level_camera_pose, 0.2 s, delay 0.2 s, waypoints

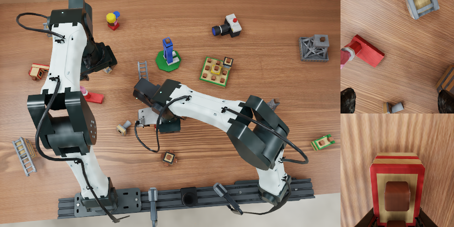R -13 856 242, 1 100 1, -9 -1 100, 31. L -230 747 376, 0 100 -1, 89 0 45, 68. Camera 883, -1 95 31, 100 1 0
R497714311501600501491499600031 L443687344500600499589500545068

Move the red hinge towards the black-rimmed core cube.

R496714310500600500490500600068 L443687344500600499590500544068
